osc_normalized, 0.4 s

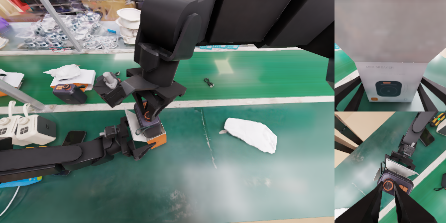R 343 66 203, -32 27 -91, 65 76 0, 25. L 349 91 64, 40 -92 0, -92 -40 1, 98. Base. Camera 220 25 425, 50 -1 -87, -1 -100 0

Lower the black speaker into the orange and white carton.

[0.006, 0.004, -0.174, 0.003, -0.020, 0.006, 0.86, -0.005, 0.000, 0.000, 0.007, 0.003, 0.004, -0.89, 0.000, 0.000, 0.000]
